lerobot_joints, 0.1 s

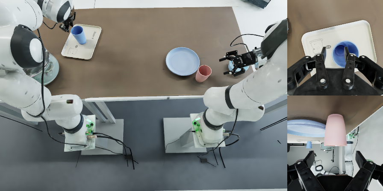R joints -23 -5 -25 -145 34 85 25, 271 -463 125, -7 90 -42, -100 -8 -1, 88. L joints 2 -4 -7 -128 25 135 -84, 565 457 159, 21 31 -93, 91 -42 7, 45. Camera -251 -1 930, 40 0 -92, -2 -100 0
{"right_j1.pos": -22.6, "right_j2.pos": -5.1, "right_j3.pos": -25.4, "right_j4.pos": -145.2, "right_j5.pos": 34.2, "right_j6.pos": 84.8, "right_j7.pos": 24.8, "right_grip.pos": 100, "left_j1.pos": 2.2, "left_j2.pos": -4.5, "left_j3.pos": -7.3, "left_j4.pos": -128.4, "left_j5.pos": 24.6, "left_j6.pos": 135.2, "left_j7.pos": -83.7, "left_grip.pos": 51}

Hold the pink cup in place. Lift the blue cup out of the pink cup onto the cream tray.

{"right_j1.pos": -22.6, "right_j2.pos": -5.1, "right_j3.pos": -25.4, "right_j4.pos": -145.2, "right_j5.pos": 34.2, "right_j6.pos": 84.8, "right_j7.pos": 24.8, "right_grip.pos": 100, "left_j1.pos": 1.7, "left_j2.pos": -5.6, "left_j3.pos": -7.4, "left_j4.pos": -127.8, "left_j5.pos": 21.7, "left_j6.pos": 132.4, "left_j7.pos": -80.6, "left_grip.pos": 50}
